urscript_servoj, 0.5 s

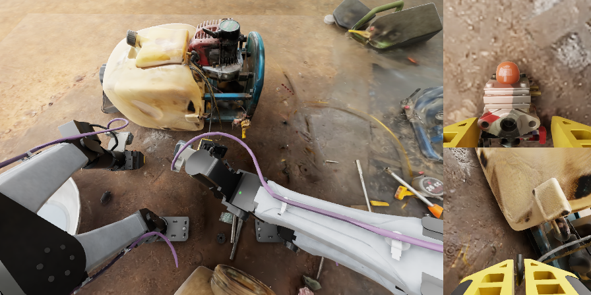R joints 61 77 33 11 31 -34, 248 64 133, 80 38 -47, 60 -38 71, 4. L joints 35 82 40 -35 8 30, 224 339 31, 27 2 -96, 7 -100 0, 51. Camera 57 2 557, 39 0 -92, 1 -100 0
servoj([1.0688, 1.3443, 0.5774, 0.1875, 0.5412, -0.5968]) # right
rq_move(245) # right
servoj([0.6060, 1.4230, 0.6919, -0.6077, 0.1360, 0.5191]) # left
rq_move(114) # left

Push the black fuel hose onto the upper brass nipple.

servoj([0.9498, 1.2881, 0.6401, 0.0216, 0.2892, -0.4452]) # right
rq_move(255) # right
servoj([0.6873, 1.2543, 0.7428, -0.7701, 0.3228, 0.7077]) # left
rq_move(144) # left
